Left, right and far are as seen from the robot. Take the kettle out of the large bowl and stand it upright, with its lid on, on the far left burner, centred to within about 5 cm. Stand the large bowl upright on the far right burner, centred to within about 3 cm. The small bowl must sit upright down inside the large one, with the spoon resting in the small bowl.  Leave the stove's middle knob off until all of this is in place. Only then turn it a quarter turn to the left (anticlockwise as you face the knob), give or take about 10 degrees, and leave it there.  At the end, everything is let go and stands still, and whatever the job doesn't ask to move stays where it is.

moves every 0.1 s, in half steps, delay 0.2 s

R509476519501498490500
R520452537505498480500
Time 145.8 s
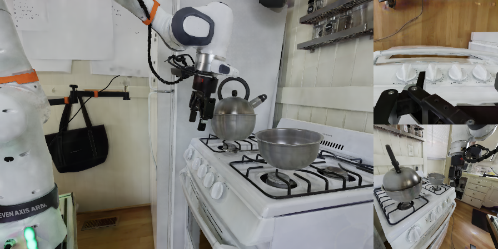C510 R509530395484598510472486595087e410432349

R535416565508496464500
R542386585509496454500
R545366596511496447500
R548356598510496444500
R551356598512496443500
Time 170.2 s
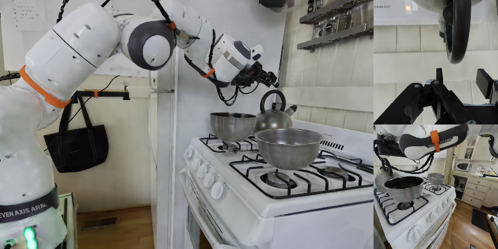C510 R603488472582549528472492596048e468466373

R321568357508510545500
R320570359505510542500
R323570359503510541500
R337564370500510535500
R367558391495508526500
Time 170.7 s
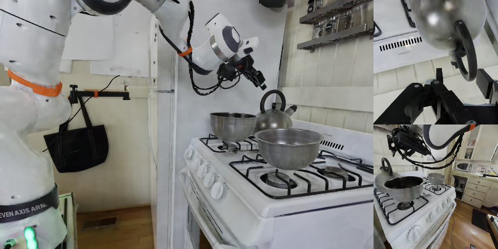C510 R580492453568566533481472594048e449445358

R380556397492508520500
R402550415492508514500
R404546412494508516500
R401544406495508517500
R408540410495506517500
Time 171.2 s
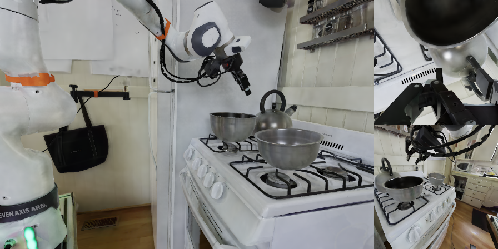C510 R561498439556575536490464593048e426435359

R415532421495504514500
R434524445493502510500
R450520462493502507500
R464520475493500505500
R471520481494498503500
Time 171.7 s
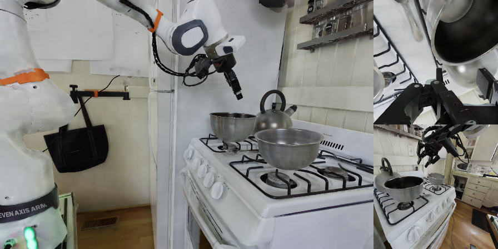C510 R551502429551579535497461592048e411433364

R474520484496498504500
R477520484496498504500
R480514487
R484508491
R491504495
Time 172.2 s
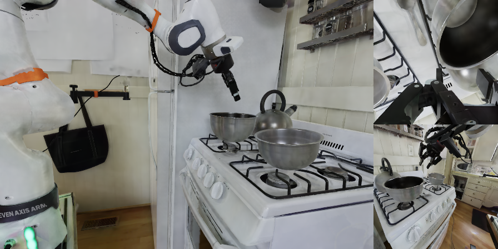C510 R548504427549580534497462593048e408433364

R496500496
hold
hold
R504500501
R504500501
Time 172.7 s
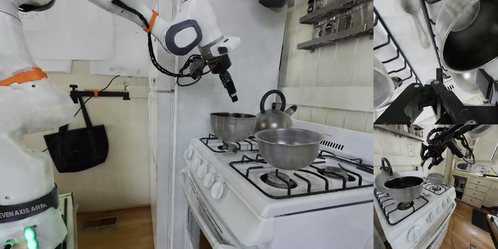C510 R546504426549581533497464593048e406433365

R504500501
R504502501
R504502501
R504500501
R503500503
R503500503
R503500503
R503500503
R503500503
R502498504
R502496504
R502496504
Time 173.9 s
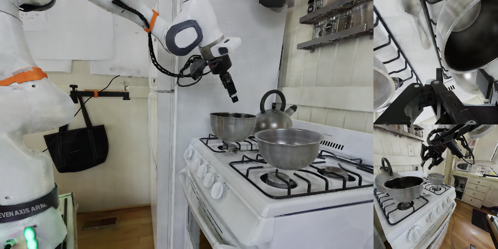C510 R547505426549581533497464593048e406433365

R502498504
hold
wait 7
R507524501
R513548504
R521570506
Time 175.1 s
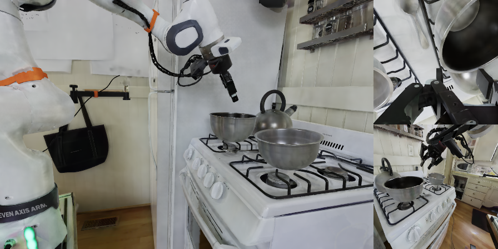C510 R547504426548581533497463593048e408433365

R527586506499502499500
R530584509
R530578511
R529568516
R528564517
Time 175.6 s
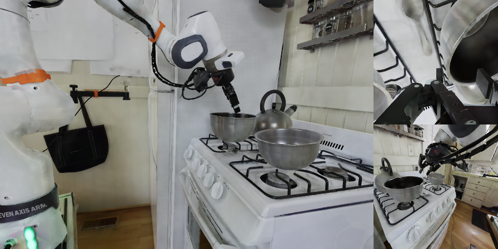C510 R550516428548582533495465594048e416433362

R523552519
R521544519
R515526514
R510512509
R506502508
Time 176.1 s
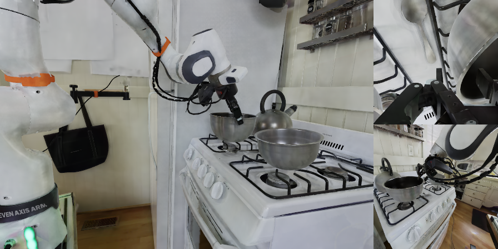C510 R554527430548582532496466594048e428435358

R502498507
R500498506
R499500504
hold
hold
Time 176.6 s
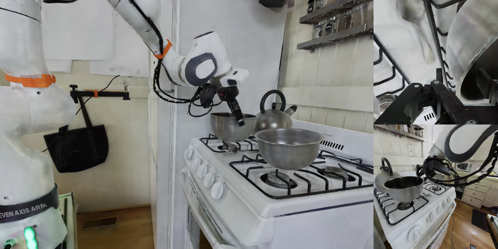C510 R556527431548581533497464593048e431436357

R499504499
R497504497
R497504497
R497502497
hold
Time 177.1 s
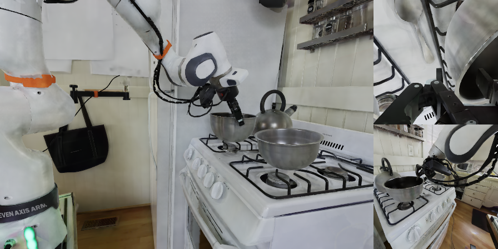C510 R556528431549581533497464593048e431436357

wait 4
R499500499497500500460
R499500499497500500460
R499500499497500500460
R499500499499500501466
R499500499499500501476
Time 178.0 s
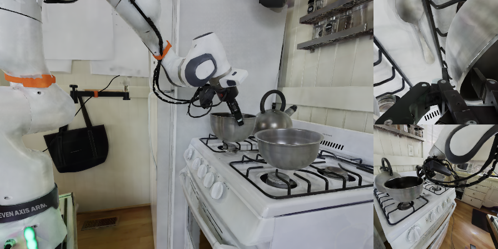C510 R555528431549581533497464593029e431436357

R499500499499500501486
R500496500500500500491
R500496500500500500491
R500496500500500500491
hold
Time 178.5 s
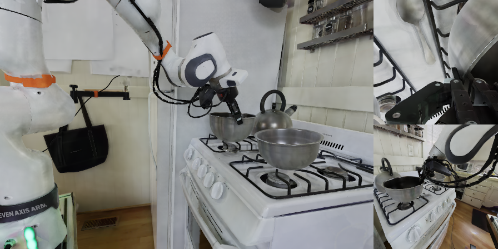C510 R555528431548581532497464593009e431436357

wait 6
R501496501
R501496501
R501496501
R501498501
hold
hold
hold
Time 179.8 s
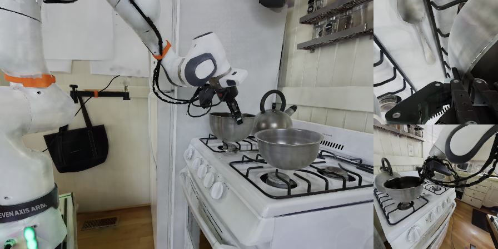C510 R555528431548581532497465593009e431436357

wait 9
R507480498
R511460494
R519428485
R523404478
R537388463500502500491
R547382451
R557410441
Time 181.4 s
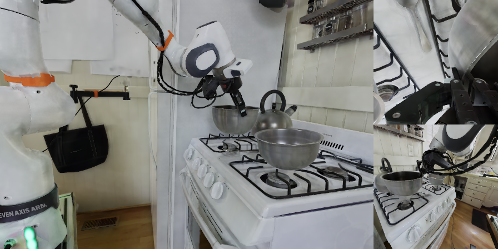C510 R559517430549580534497463593009e428435358

R567438434
R569464433499502504491
R575488433
R582502434499502504491
R588512434499502504491
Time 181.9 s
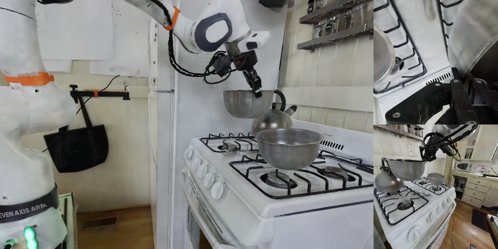C510 R568500420551580533498463593009e427435357

R591516431
R592516432502502504491
R591516434500502503491
R591516434499504504491
R591516434
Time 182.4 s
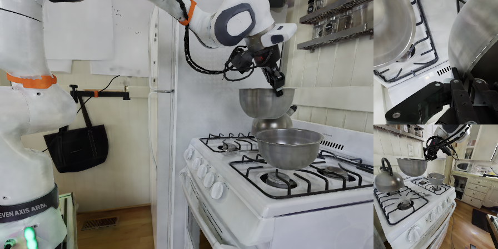C510 R582499407552579532500463593009e436437351

R589516435
R591516437500502503491
R591518437
R592520438499502504491
R594522437
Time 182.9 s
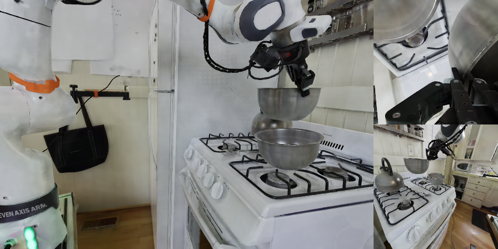C510 R595499395552579531502463593009e447443346

R595522435497504503491
R595524435
R593528434
R593532434497504503491
R593536434
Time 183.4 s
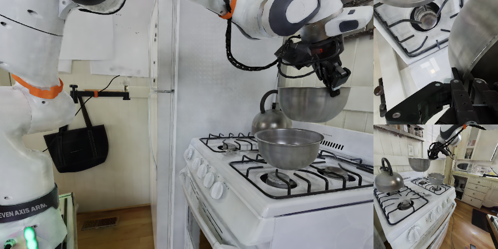C510 R609498383553579530504462593009e458450343

R585560440
R578582447
R569596455497504503491
R551608468496504504491
R535606480
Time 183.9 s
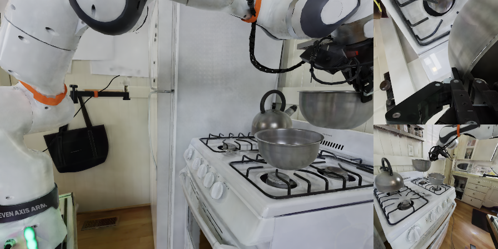C510 R622503373553579530505462592009e468461341

R524596489
R517578491
R512570490
R508566488
R505564488
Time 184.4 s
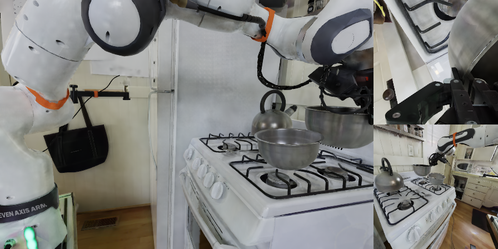C510 R626516371552580530506461592009e473468340

R502560489
R501556490
R501554490
R501554490
R501554490
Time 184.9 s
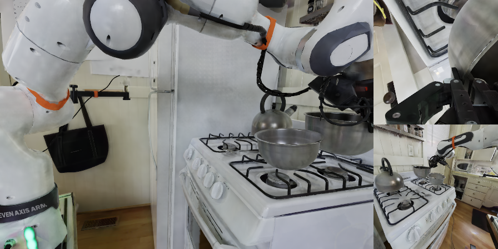C510 R627521371552580530506461592009e474469340

R502552489
R502546489
R501540490
R501536490
R501534490
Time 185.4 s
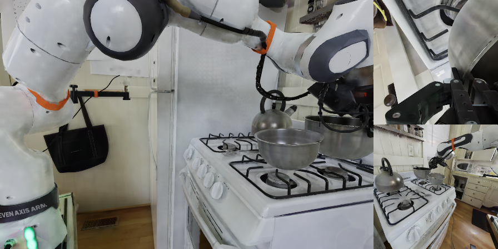C510 R627524371552580530506461592009e475470340

R500532492
R500522494
R500510497
R499504499
R499504499
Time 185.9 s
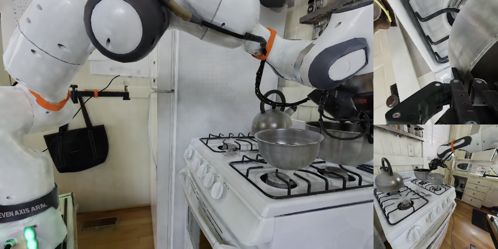C510 R627528370553580528506464593009e475470339

R499504499
R497504500
R497504500
R497504500
R497504500
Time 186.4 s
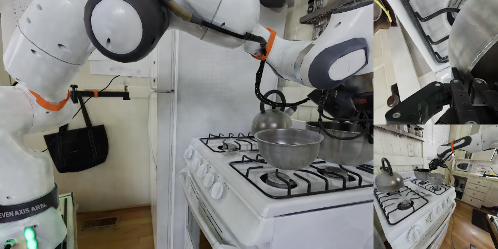C510 R627528370553580528507464593009e475470339

R497504500
R497504500
R497504500
R497504500
R497504500
R497504500
R497504500
R497504500
R497504500
R497504500
R497504500
R497502500501498501536
R497502500501498501536
R497502500500498500535
R500492497500500500525
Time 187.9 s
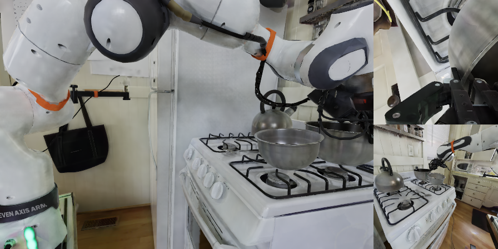C510 R627529370552581527507464593015e475470339

R495472493501500499515
R488456489501500499506
R468434482
R447420478
R403422476
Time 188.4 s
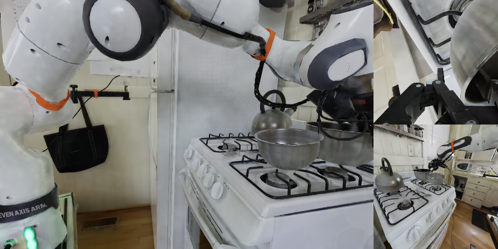C510 R626528369552581527507464593045e474469339

R367432476501500501500
R336450477
R318466477497502500500
R308478476
R302484473494504500500
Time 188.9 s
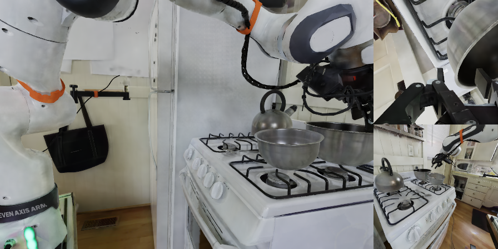C510 R612515364553580528509462592045e460454337

R306484471493504499500
R310482470491504498500
R330480472491504495500
R348478477491504495500
R378480482491502495500
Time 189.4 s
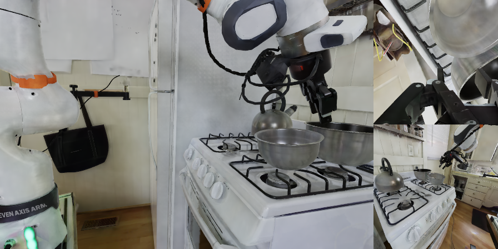C510 R581512360552581528512460591045e433437345

R400482487493500496500
R437484494494498497500
R466486501497496497500
R486486509498494496500
R499488513500494497500
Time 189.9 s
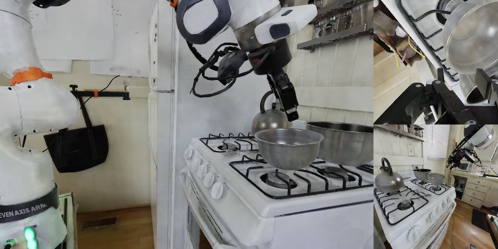C510 R562511356553582523516463592045e414433359

R503488514501492496500
R503486514501492496500
R505486513501494496500
R505488510
R505490507
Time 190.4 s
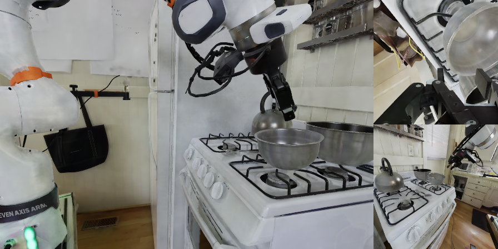C510 R560511356553581523515464592045e412433360

R504492504
R504496501
hold
hold
hold
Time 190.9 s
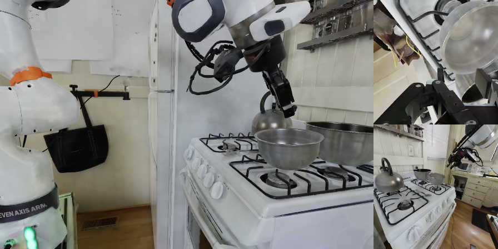C510 R560509357554581524513463592045e412433360

hold
R514526502
R526550505
R539576508
R550592511
R551592512
R550586511
R549574512
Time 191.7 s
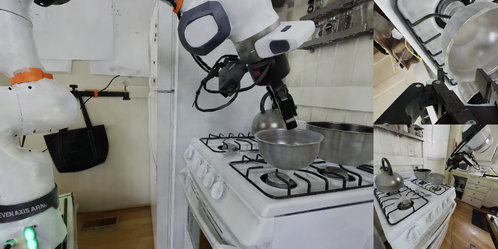C510 R564518358553581526514462591045e418433356

R549566515
R545554517
R542544517
R533528514
R525514512
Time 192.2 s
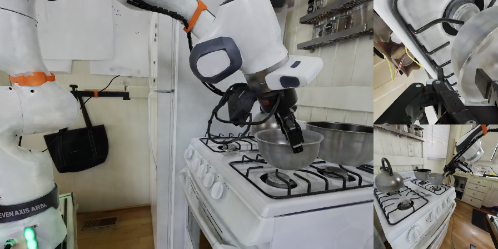C510 R570531360553581525512463592045e429435349

R517504508
R513500507
R512500505
R509502505
R504502504
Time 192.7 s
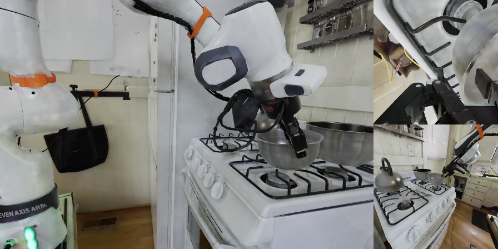C510 R572534360553581525512463592045e433436346

hold
hold
hold
hold
R500500500500500500460
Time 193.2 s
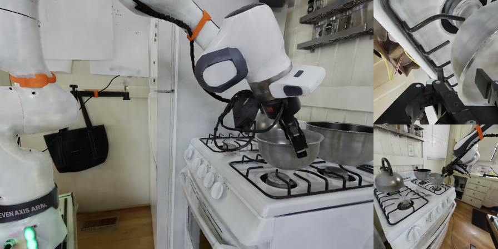C510 R573534361554581524514463592045e434436346

R500500500500500500460
R500500500500500500460
R500500500500500500468
R500500500500500500478
R500500500500500500489
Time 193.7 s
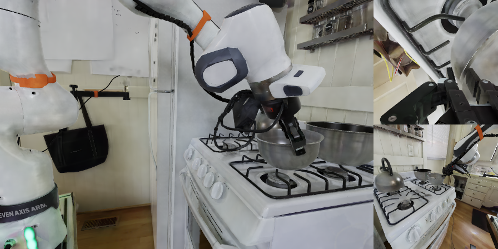C510 R573534361554581524514463592016e434436346

R500500500500500500491
R500500500500500500491
R500500500500500500491
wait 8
R501480499
R503460500
R504422501
R504390501
R503360500
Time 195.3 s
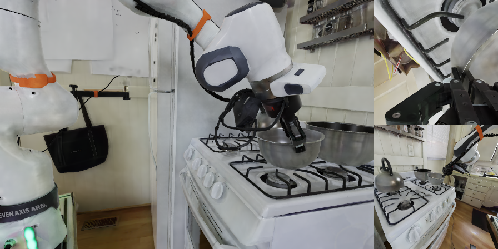C510 R574532361554580524513463592009e433436346

R500342497
R521348503
R542360511497500503491
R580402522
R609438529
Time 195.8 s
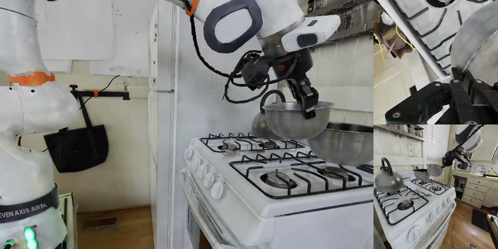C510 R578509362555580524513464592009e429435349

R637474537502498504491
R653496540503498506491
R662504540503498506491
R664502540
R654508539
